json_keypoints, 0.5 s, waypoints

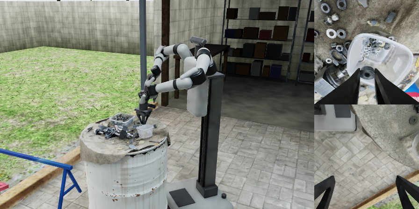R 308 -170 124, 0 1 -100, 100 3 0, 89. L 438 137 104, 4 4 -100, -58 82 1, 20. Camera 896 1711 823, -31 -89 -34, -94 33 0
{"right": {"points": [307.6, -171.0, 244.2, 253.2, -171.2, 124.1, 362.6, -168.2, 124.4]}, "left": {"points": [432.9, 132.8, 223.4, 426.0, 153.5, 103.7, 449.1, 120.7, 103.4]}}

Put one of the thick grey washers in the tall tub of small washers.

{"left": {"points": [442.9, 154.0, 165.8, 438.7, 164.0, 45.8, 447.8, 146.2, 45.7]}}
